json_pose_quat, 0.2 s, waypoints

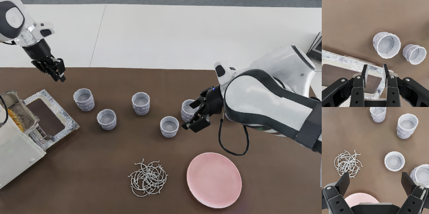R 494 -79 236, 10 56 -83, 93 -36 -13, 88. L 708 408 175, -14 -21 -97, -30 -92 24, 32. Camera 151 16 792, 56 -2 -83, 0 -100 2
{"right": {"position": [0.494, -0.079, 0.236], "rotation": [0.213, -0.798, -0.525, -0.204], "gripper": 0.088}, "left": {"position": [0.708, 0.408, 0.175], "rotation": [0.116, 0.979, -0.158, -0.050], "gripper": 0.032}}

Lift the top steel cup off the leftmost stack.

{"right": {"position": [0.494, -0.039, 0.222], "rotation": [0.236, -0.753, -0.568, -0.234]}, "left": {"position": [0.719, 0.397, 0.153], "rotation": [0.143, 0.972, -0.181, -0.036], "gripper": 0.031}}
